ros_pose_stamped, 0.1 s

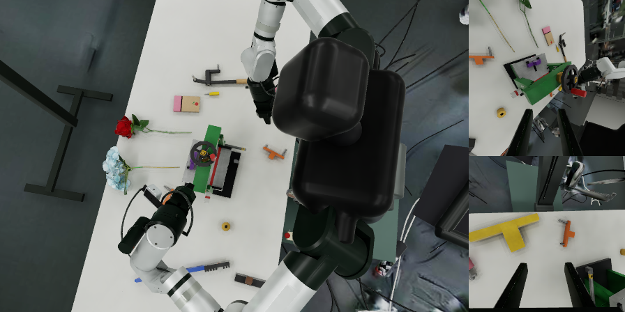R 154 -209 118, -37 33 -87, 8 94 32, 55. L 353 169 317, -8 -68 -73, -28 -69 67, 36. Camera 198 234 1250, 5 -22 -97, -98 -22 0
right_pose: {position: {x: 0.1541, y: -0.2090, z: 0.1182}, orientation: {x: -0.008, y: -0.967, z: -0.167, w: 0.193}}
right_gripper: {position: 0.0549}
left_pose: {position: {x: 0.3534, y: 0.1689, z: 0.3169}, orientation: {x: 0.918, y: -0.146, z: 0.013, w: 0.369}}
left_gripper: {position: 0.0358}

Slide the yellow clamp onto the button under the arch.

right_pose: {position: {x: 0.1397, y: -0.2276, z: 0.0969}, orientation: {x: 0.066, y: -0.964, z: -0.069, w: 0.247}}
right_gripper: {position: 0.0563}
left_pose: {position: {x: 0.3647, y: 0.1928, z: 0.3060}, orientation: {x: 0.913, y: -0.053, z: -0.015, w: 0.405}}
left_gripper: {position: 0.0355}
